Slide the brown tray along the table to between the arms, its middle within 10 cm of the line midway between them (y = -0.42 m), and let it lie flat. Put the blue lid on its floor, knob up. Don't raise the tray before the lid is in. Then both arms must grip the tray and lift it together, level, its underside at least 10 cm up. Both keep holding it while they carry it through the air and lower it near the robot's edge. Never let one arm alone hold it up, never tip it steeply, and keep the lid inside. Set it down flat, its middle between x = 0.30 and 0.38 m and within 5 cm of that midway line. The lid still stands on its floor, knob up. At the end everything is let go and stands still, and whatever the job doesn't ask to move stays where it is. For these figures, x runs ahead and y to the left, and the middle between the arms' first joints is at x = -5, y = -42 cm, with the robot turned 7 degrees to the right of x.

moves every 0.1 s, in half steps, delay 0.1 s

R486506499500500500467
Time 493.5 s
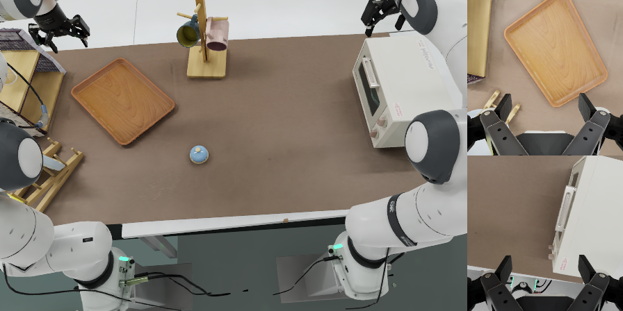C563 R601666432502600493597500526087e600619321 L375682437499600508597499523088e389621312

R473510500500500500467
R439522497500502500468
R412534497501504502482
R375550497504510505500
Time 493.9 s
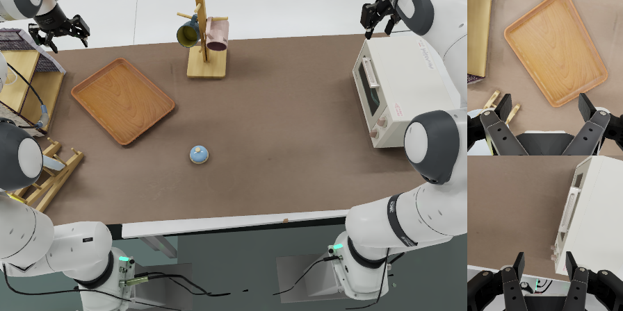C563 R595667432503600492596500527054e599619321 L375682437499600508597499523088e389621312

R350560499505516509500
R336566495506524513500
R330568492508528515500
R332568490509532516500
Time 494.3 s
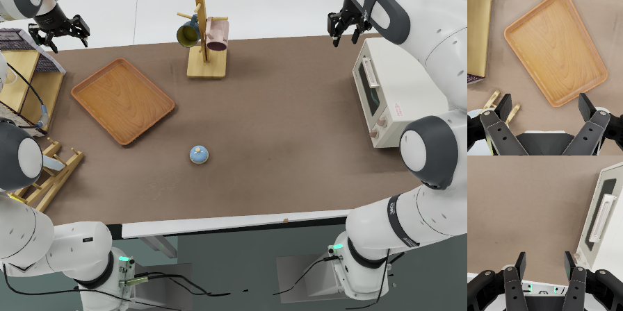C563 R571676432498600494598503519054e597619320 L375682437499600508597499523088e389621312

R333568492509536519500
R335566490509538519500
R336566492508540522500
R335566493508542522500
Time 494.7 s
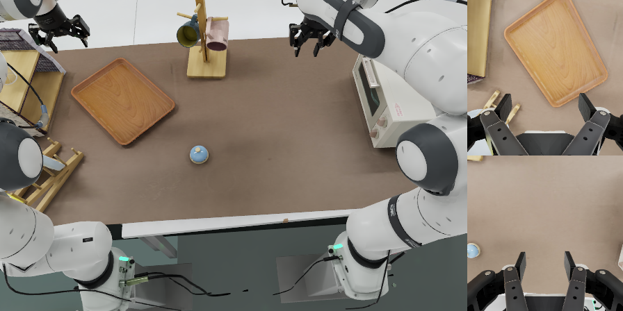C563 R548685431490600498599510504054e594619320 L375682437499600508597499523088e389621312

R333568495510544523500
R332568496510546523500
R332566496508546525500
R332566496508546525500
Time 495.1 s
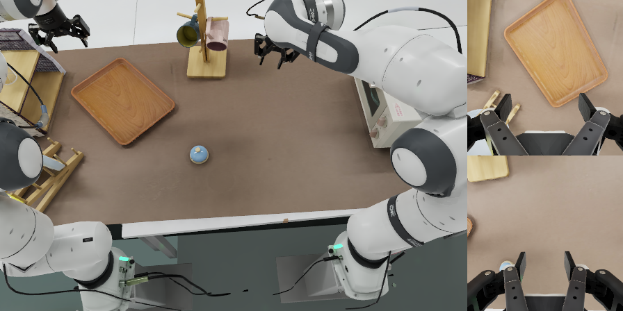C563 R518696431480598508596521482054e591620322 L375682437499600508597499523088e389621312

R333564497508546525500
R333564497508546525500
R334566502507544523500
R337568505510542521500
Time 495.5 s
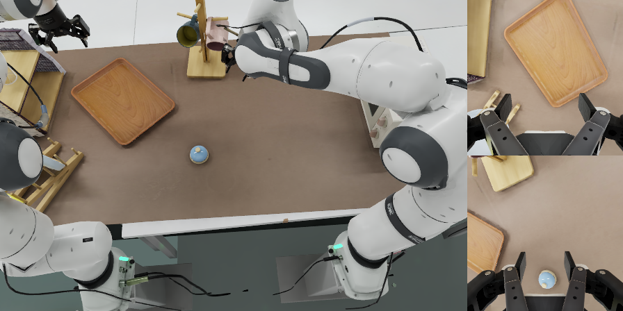C563 R495704429471595515588532464054e586621327 L375682437499600508597499523088e389621312

R337570508509540519500
R335572512509536519500
R330572516509534519500
R330578521507530517500
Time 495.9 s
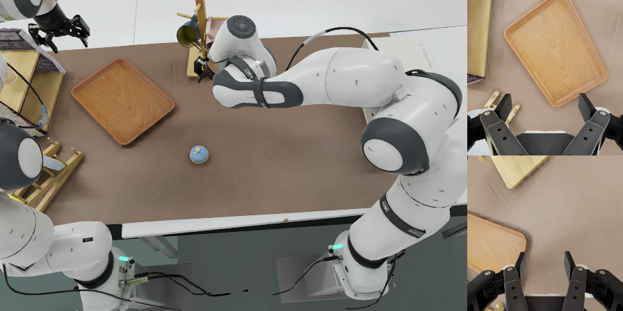C563 R472716427468591526576541449054e578626336 L375682437499600508597499523088e389621312

R331584526506528516500
R338596530506522513500
R345602535506516510500
R370602540507510508500
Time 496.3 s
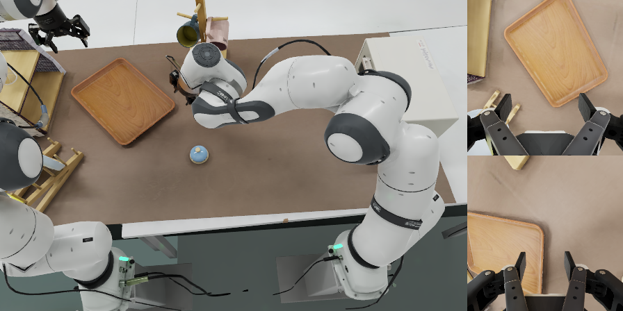C563 R449730426466589531566546441054e564637345 L375682437499600508597499523088e389621312

R392600541505506506500
R426578540505504506500
R452560539505504506500
R469538535507502505500
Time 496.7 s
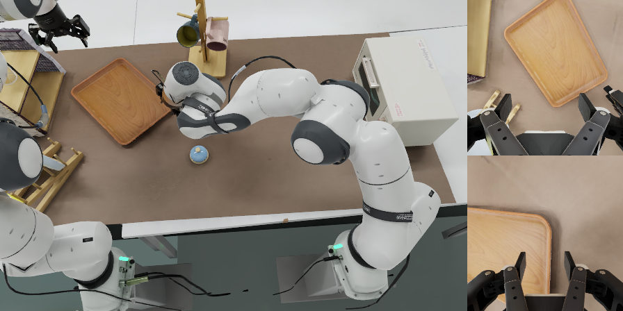C563 R434748429466588532564547439054e551651351 L375682437499600508597499523088e389621312

R480524528507502505500
R484508522507502505500
R485498516505502503500
R488492513505502503500
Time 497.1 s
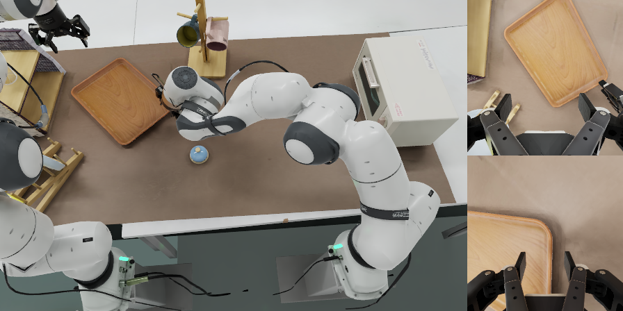C563 R433752431465588532564547439054e549656353 L375682437499600508597499523088e389621312

R488490513505502503500
R491492514505502503500
R492494512505502503500
R492496509
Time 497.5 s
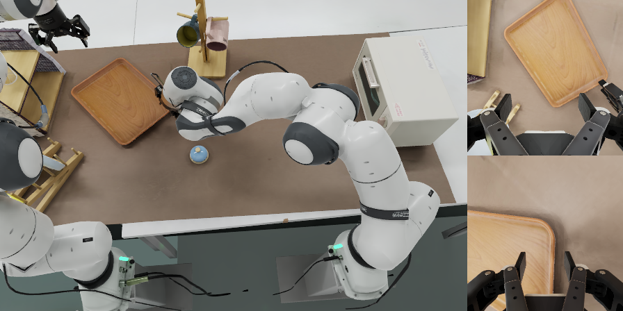C563 R433751432465588534563548440054e548656353 L375682437499600508597499523088e389621312

R492498507
R495500504
hold
hold
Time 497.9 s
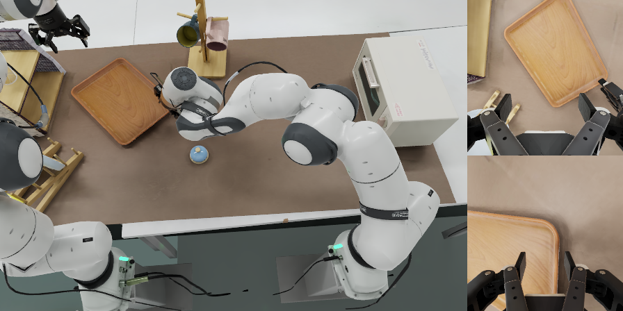C563 R432751432464587535563550440054e548657353 L375682437499600508597499523088e389621312

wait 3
R502504499
R500508497
R502512496
R502514496
R502514496
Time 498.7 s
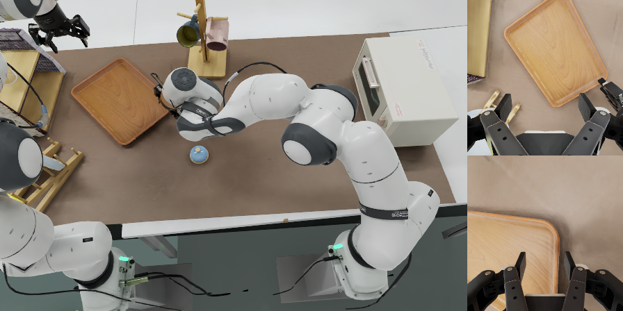C563 R432752432464587535562550440054e548657353 L375682437499600508597499523088e389621312

R502514496
R503512497
R503512497
R502512499
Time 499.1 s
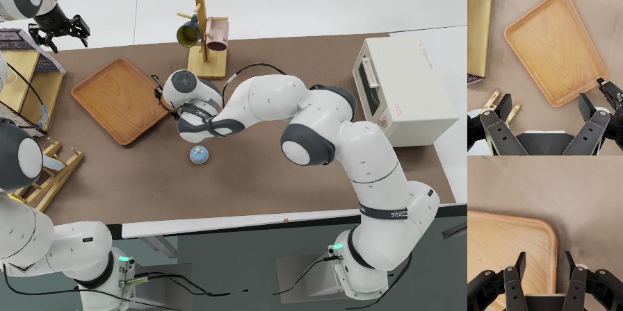C563 R432754432464587535562550440054e547658353 L375682437499600508597499523088e389621312

R502512499
R502512499
R502512499
R502512499
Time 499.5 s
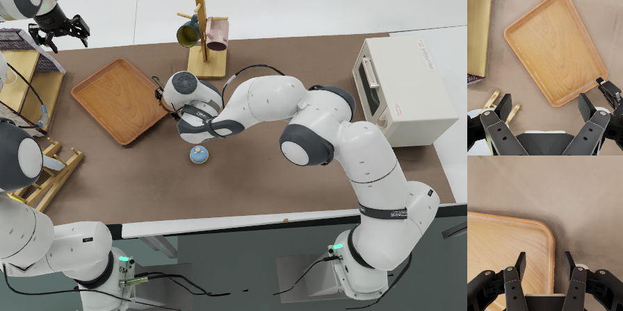C563 R432756432464587535563550440054e547659354 L375682437499600508597499523088e389621312

R502512499
R502512499
R502512499
R502512499
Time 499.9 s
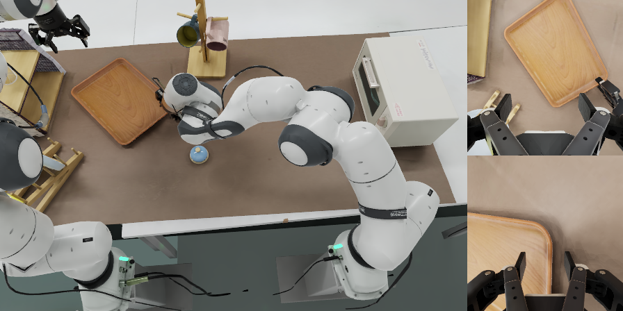C563 R432757432464587535563550440054e547659354 L375682437499600508597499523088e389621312

R502512499
R500500500
hold
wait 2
R500506500500500500460
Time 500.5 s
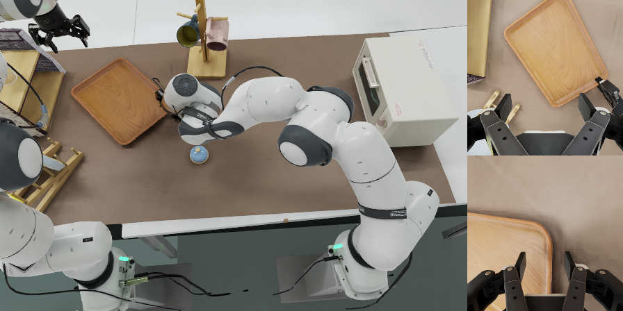C563 R432757432464586535562550440054e546660354 L375682437499600508597499523088e389621312

R500512500499502498460
R500516500499502498460
R498514501499502498460
R498510501500500500475
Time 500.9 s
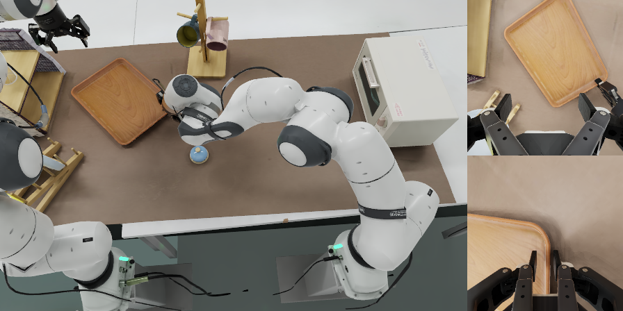C563 R432759432464587535562550440020e546660354 L375682437499600508597499523088e389621312

R498504501500500500485
R500502500500500500488
R500502500500500500488
R500502500500500500488
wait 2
R500490500
R500478500
R507478505500498500490
R512480508499496498490
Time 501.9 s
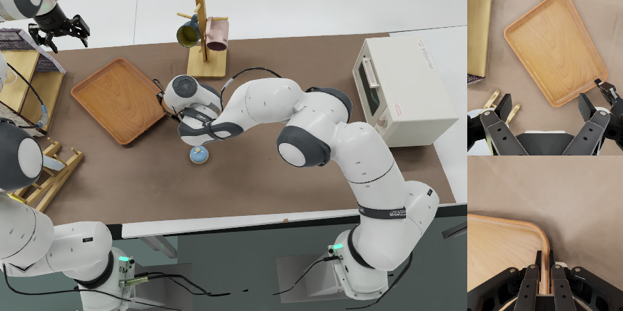C563 R431759432464587535562550440012e546661354 L375682437499600508597499523088e389621312

R526482514499492498490
R538484522499486498490
R553486528497482500490
R565488528496478498490
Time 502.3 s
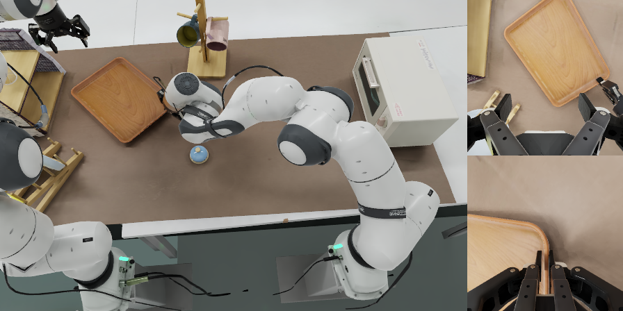C563 R433758436463586536564551442011e547661356 L375682437499600508597499523088e389621312

R571492523494476500490
R573494516493474498490
R573494508493474498490
R574494502493474498490
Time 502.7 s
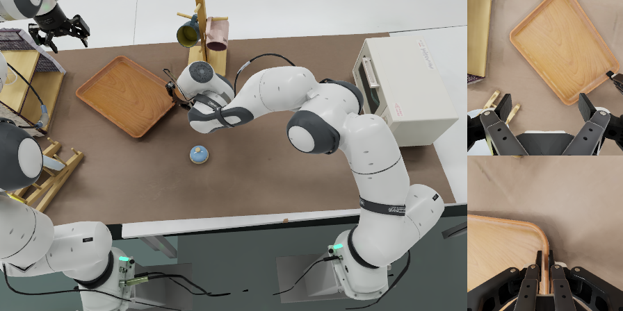C563 R441757445459586532569552450011e555660362 L375682437499600508597499523088e389621312

R573496495493472498490
R573494492493472498490
R573494489495472497490
R573494486495470497490
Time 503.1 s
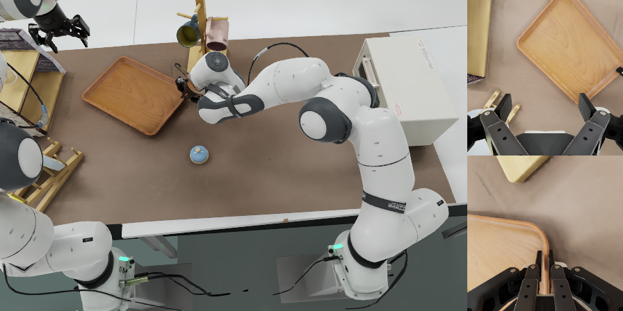C563 R449757450456586527574552457011e562660367 L375682437499600508597499523088e389621312

R573494484495470497490
R573494484495468497490
R574494481493468495490
R574496478493468495490
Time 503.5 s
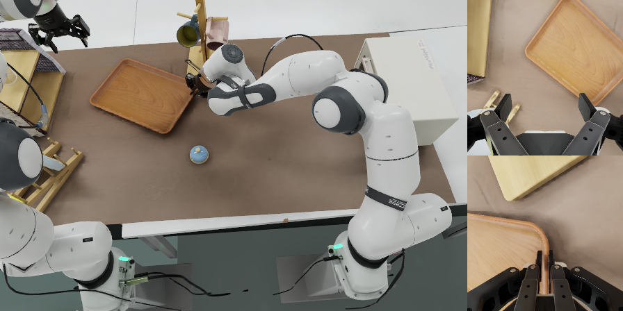C563 R458757454453585523578552466011e571659371 L375682437499600508597499523088e389621312

R571496475493466495490
R570498473493466495490
R568498472493466495490
R567500470495464497490
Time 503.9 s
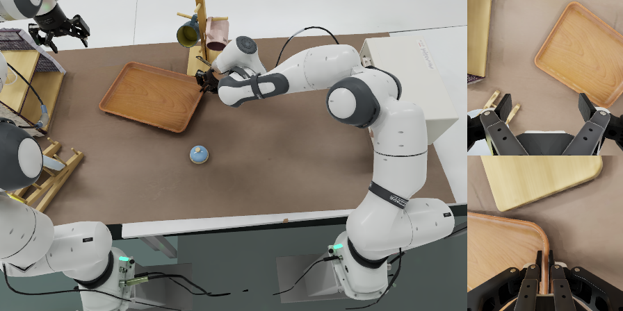C563 R467756456452586517582551475011e579658374 L375682437499600508597499523088e389621312

R567500468493464498490
R567502468493464498490
R567502468493464498490
R566500466493464498490
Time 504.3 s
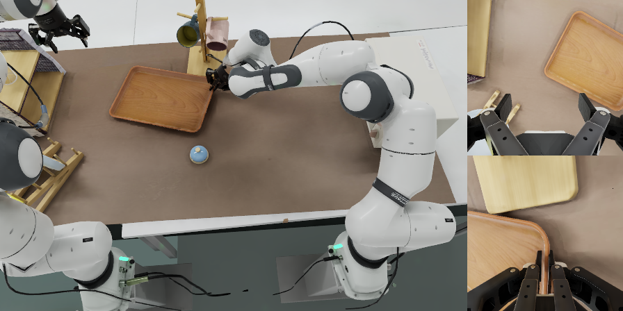C563 R475756458451586512585550484011e586658376 L375682437499600508597499523088e389621312

R566498466494466500490
R566498466494466500490
R567496468494466500490
R565496467494466500490
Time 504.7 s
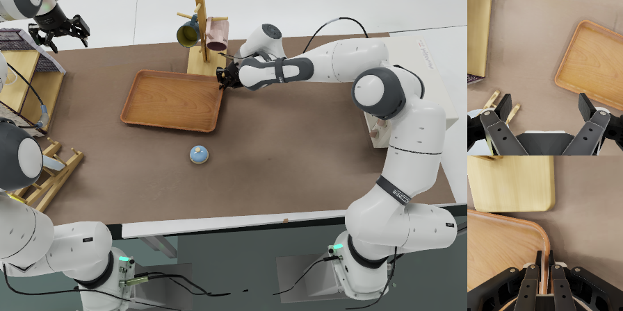C563 R486757460451587506587549494011e594658377 L375682437499600508597499523088e389621312

R548494466496472501490
R539494466494474502490
R533494465494476502490
R531494465494476502490
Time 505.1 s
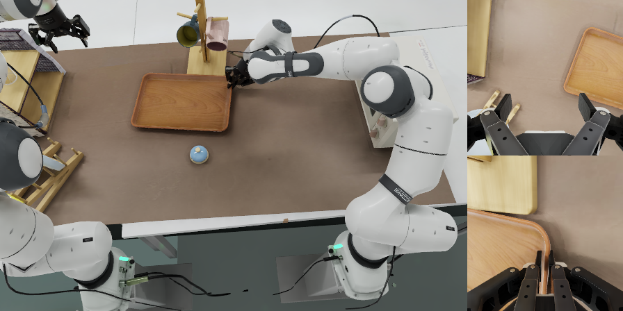C563 R493757461451587502587549500012e598659378 L375682437499600508597499523088e389621312

R528492468496478501490
R526492469496480501490
R519490470496482501490
R512496468494482502490
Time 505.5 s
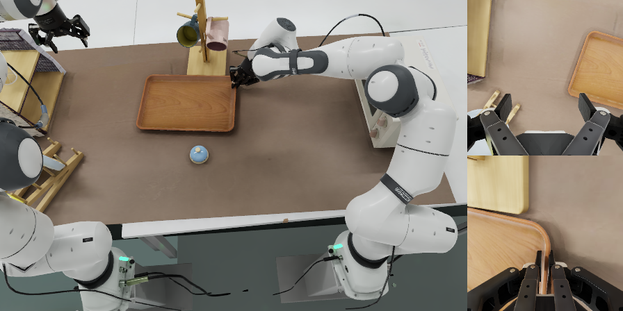C563 R496757461451587500587549503012e600659378 L375682437499600508597499523088e389621312

R509500468494484502490
R506504468495484504490
R505508466497484503490
R504504468497484503490
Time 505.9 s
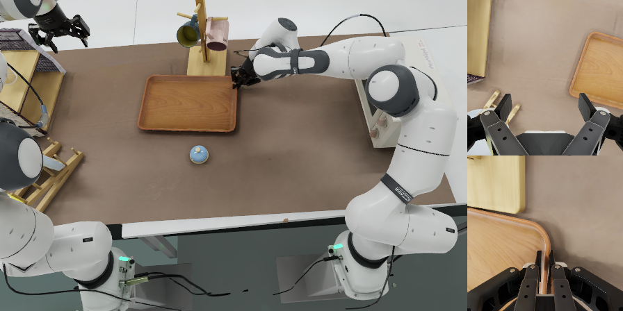C563 R497758461451587499587549503012e601659378 L375682437499600508597499523088e389621312

R504502468497484503490
R502498469497486503490
R502498469497486503490
R502498469497486503490
R502498469497486503490
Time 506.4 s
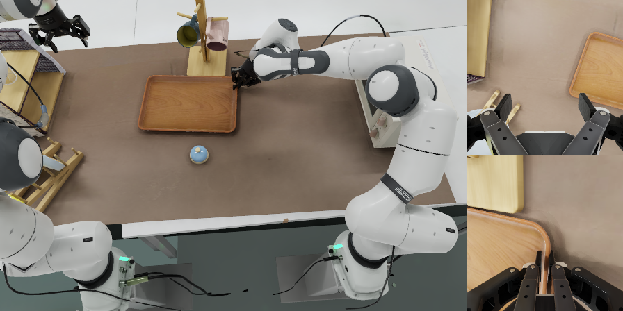C563 R497759461451587499587549503012e601659378 L375682437499600508597499523088e389621312

R502498469497486503490
R502498472497488500490
R502500477497492500490
R500500484
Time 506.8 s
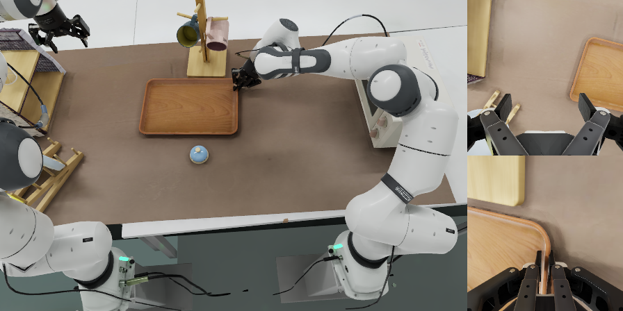C563 R498759458450587495586550507012e602659378 L375682437499600508597499523088e389621312

R499500490
R500500494
hold
hold
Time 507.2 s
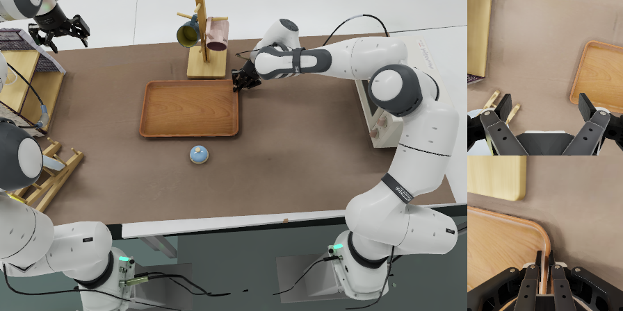C563 R498759458450586495586550508012e602659378 L375682437499600508597499523088e389621312

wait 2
R500494497502500499520
R500488497502500499520
R500488497502500499520
R503488503502502499513
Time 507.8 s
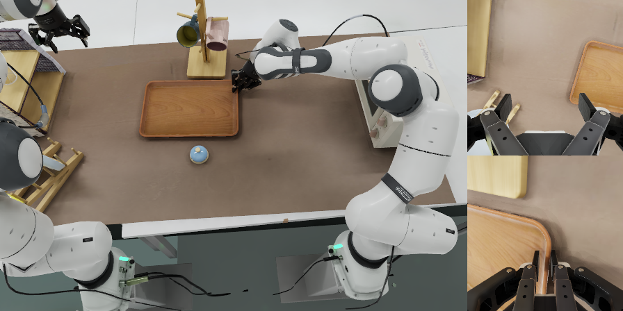C563 R497758456450586494586550510030e602659378 L375682437499600508597499523088e389621312

R515480508
R522468516502506499500
R532436512503506497500
R538408510506506498500
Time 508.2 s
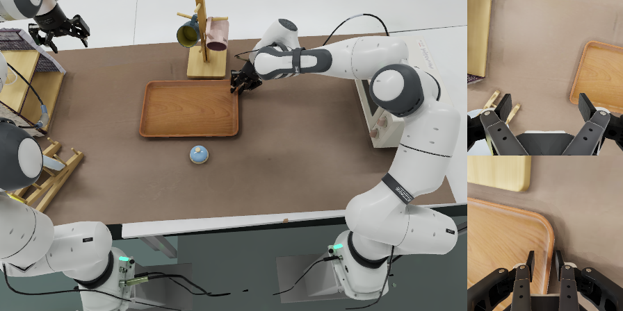C563 R498757455451587492586550511031e603656376 L375682437499600508597499523088e389621312

R515398466512502492540
R491402423517498486540
R461428380523494477540
R443450362527496473540
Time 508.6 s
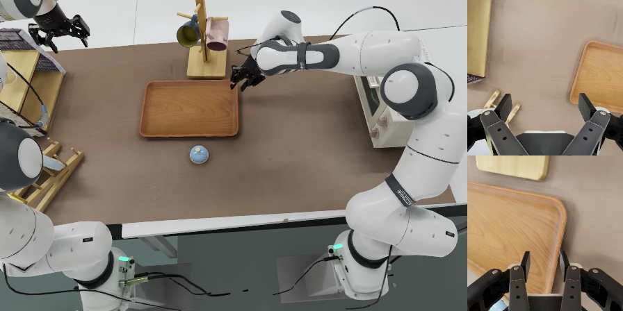C563 R496745445455589493587546519055e602647369 L375682437499600508597499523088e389621312

R434464364533498471532
R429470371539498471520
R427470380543496470508
R425466387544496472500
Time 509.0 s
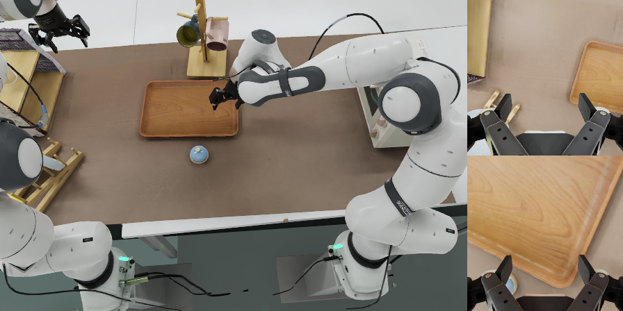C563 R486744421467594498590532529087e594635357 L375682437499600508597499523088e389621312

R421466391544496475500
R415464394544494480500
R414476402539496484500
R417488408535496485500
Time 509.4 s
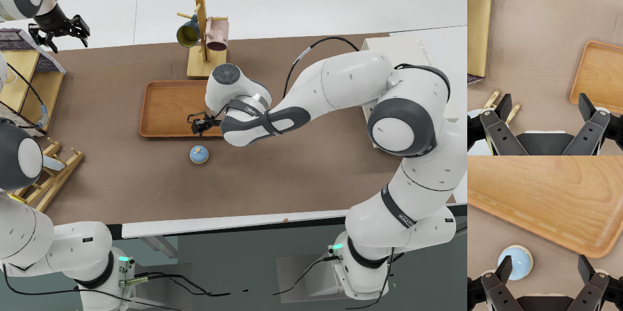C563 R474744395483598514590509542087e581629343 L375682437499600508597499523088e389621312

R430506439527500492500
R440520468521502497500
R453522501515504505500
R460526519509506508500
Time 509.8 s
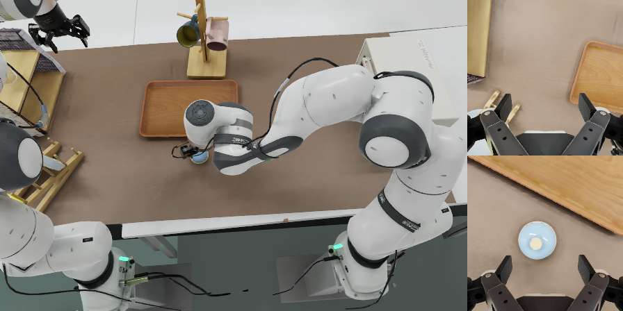C563 R470749383491597523589497546087e575629340 L375682437499600508597499523088e389621312

R461514526506508510500
R459502526506508513500
R452488524506506513500
R449480521508506515500
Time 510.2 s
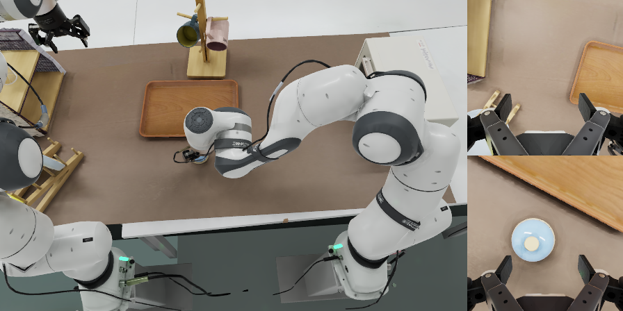C563 R471753383493597523589495546087e574630341 L375682437499600508597499523088e389621312

R449476521508506515500
R448476522508506515500
R456480520506506513500
R468488515502506509500
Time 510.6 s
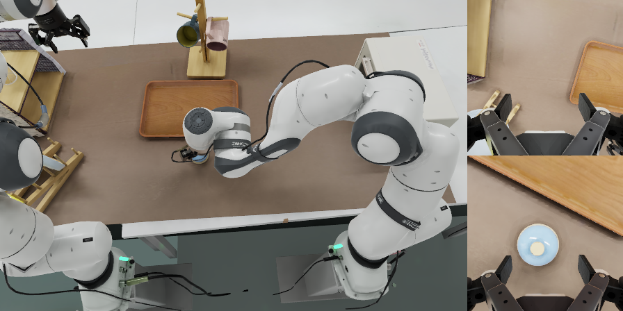C563 R468751384490596525589497546087e573630342 L375682437499600508597499523088e389621312

R481498509500504506500
R493502504
R498504501
hold
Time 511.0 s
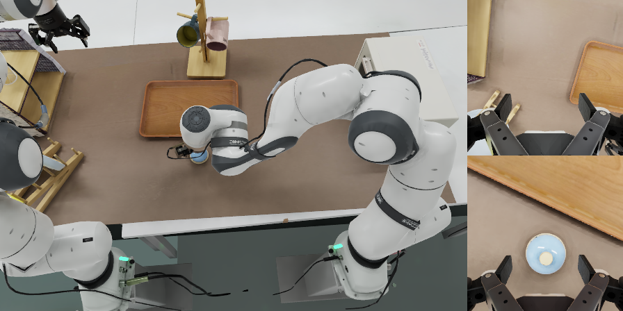C563 R465751386487596526590500544087e572631343 L375682437499600508597499523088e389621312

hold
R503496500
R503496500
R503496500
R504496499
R504496499
R504496499
R504496499
R504496499
R504496499
R504496499
R504498499
R504498499
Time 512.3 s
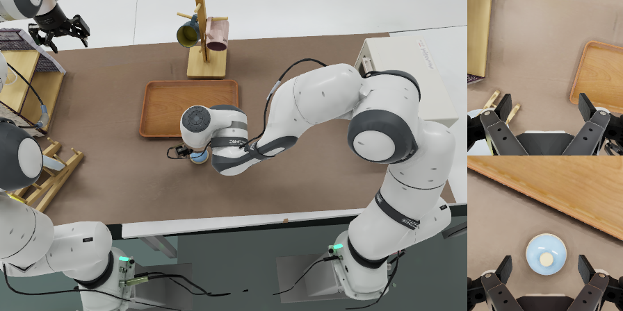C563 R464751386487596526590500544087e572632343 L375682437499600508597499523088e389621312

R504500499
R504500499
R504502499
R504502499
R504502499500500500460
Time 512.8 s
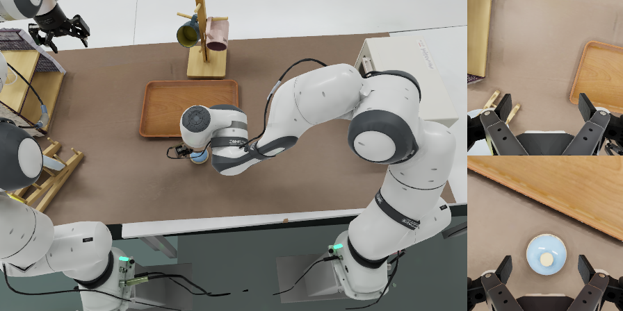C563 R464750386487596526590500544087e572631343 L375682437499600508597499523088e389621312

R504502499500500500460
R503500497500500500460
R502500499500500500460
R499498498500500500460
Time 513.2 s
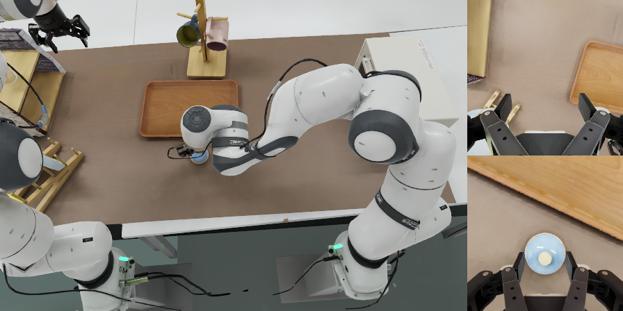C563 R465751386487596526590500544046e572631343 L375682437499600508597499523088e389621312

R499500498500500500460
R500500500500500500461
R500500500500500500476
R499502498500500500482
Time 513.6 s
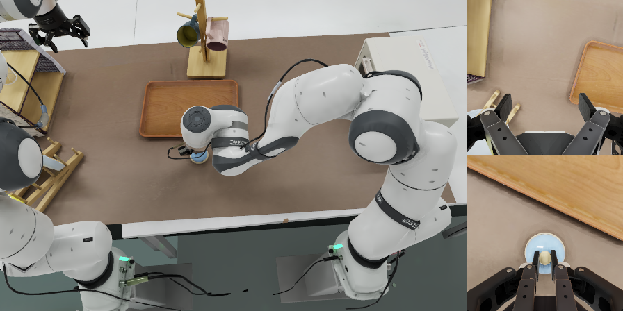C563 R465750386487596526590500544018e572631342 L375682437499600508597499523088e389621312

R497500500500500500482
R497500500500500500482
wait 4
R497488500
R497476500
R497446508
R496422517
R490414559
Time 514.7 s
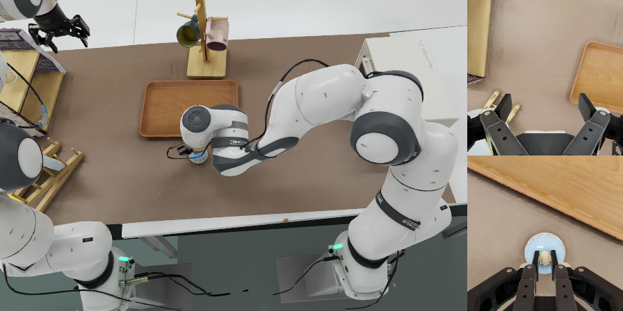C563 R464748386486595527590501544018e573630341 L375682437499600508597499523088e389621312

R485418598
R476446633
R466476655495500497490
R455504664490500498490
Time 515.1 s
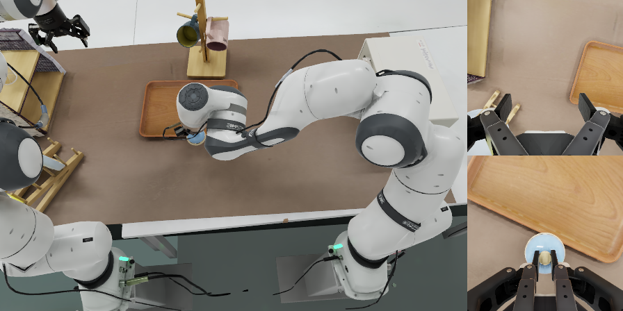C563 R463735399487594531590499543018e574630341 L375682437499600508597499523088e389621312

R448524668487498498490
R444540661487496498490
R443550651490496498490
R450566616493498498490
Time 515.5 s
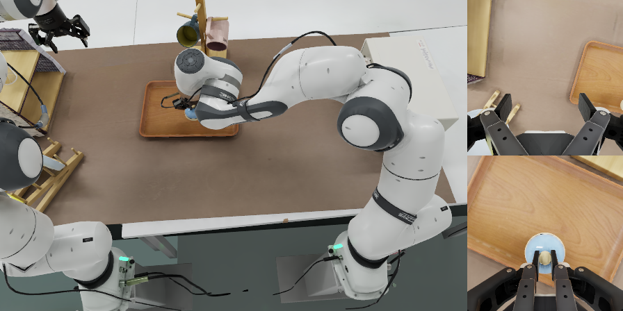C563 R460734423486595529591500542018e571639353 L375682437499600508597499523088e389621312

R459576584496498495490
R470570548498496494490
R480558526498496494490
R486540515498496494490
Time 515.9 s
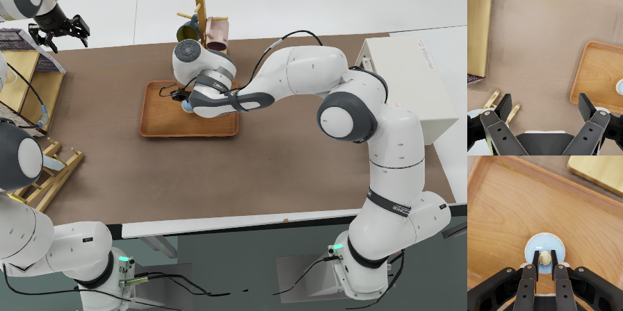C563 R455742435486595527591502542018e565649361 L375682437499600508597499523088e389621312

R492530512500496494490
R495526512500496494490
R495528512500496494490
R494530511
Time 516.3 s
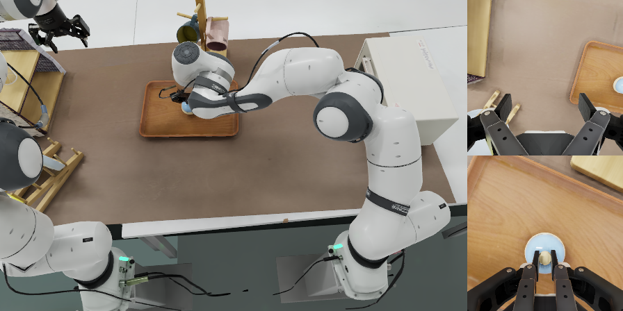C563 R455745435486595526591502542018e564651362 L375682437499600508597499523088e389621312

R494532511
R494530511
R492526512
R491522511
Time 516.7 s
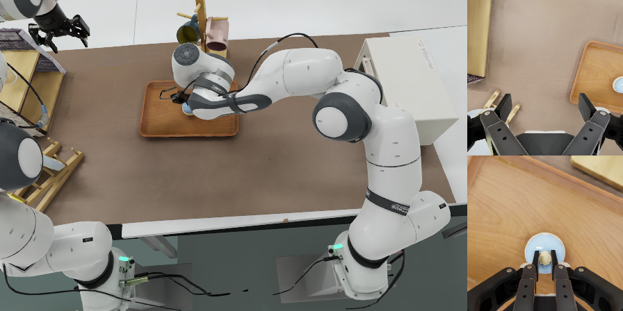C563 R455747435487596526591501542018e564652363 L375682437499600508597499523088e389621312

R491520511
R491520511
R491520511
R492518509
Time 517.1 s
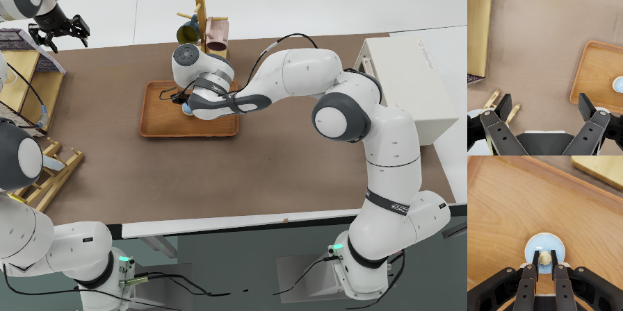C563 R455747435487596526590501543018e564652363 L375682437499600508597499523088e389621312

R494514508
R497506505
hold
R504496499
